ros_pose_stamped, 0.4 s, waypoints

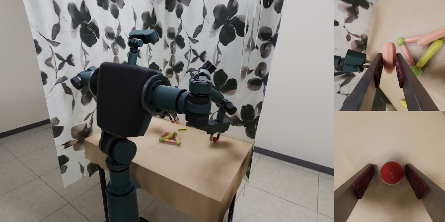R 542 -196 26, 13 22 -97, 87 -49 0, 46. L 396 35 140, -19 -74 -64, -30 67 -68, 16. Camera -573 -728 656, 72 61 -34, 65 -76 0
right_pose: {position: {x: 0.5418, y: -0.1963, z: 0.0258}, orientation: {x: -0.857, y: -0.500, z: -0.110, w: 0.062}}
right_gripper: {position: 0.0455}
left_pose: {position: {x: 0.3964, y: 0.0354, z: 0.1403}, orientation: {x: 0.098, y: -0.901, z: 0.396, w: 0.149}}
left_gripper: {position: 0.0163}

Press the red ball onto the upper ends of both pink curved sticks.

right_pose: {position: {x: 0.5418, y: -0.1963, z: 0.0238}, orientation: {x: -0.857, y: -0.499, z: -0.112, w: 0.061}}
right_gripper: {position: 0.0211}
left_pose: {position: {x: 0.3963, y: 0.0351, z: 0.1396}, orientation: {x: 0.092, y: -0.902, z: 0.395, w: 0.146}}
left_gripper: {position: 0.0040}
